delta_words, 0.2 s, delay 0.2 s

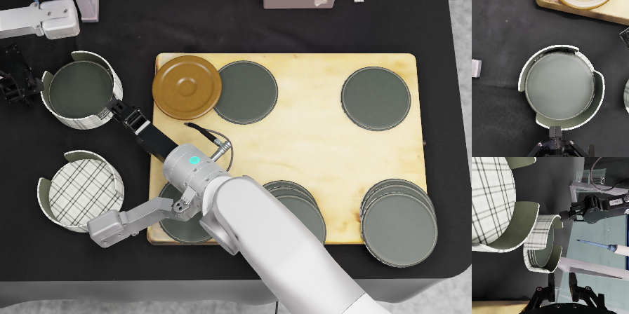R -179 796 309, -68 34 65, -25 -94 23, 19. L -316 830 366, 25 97 6, 24 0 -97, 0. Camera 873, -2 96 29, 100 2 0

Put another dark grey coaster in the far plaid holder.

R right 46 up 6 near 47 cw 6 open 1 L left 1 down 5 near 2 tipaway 0
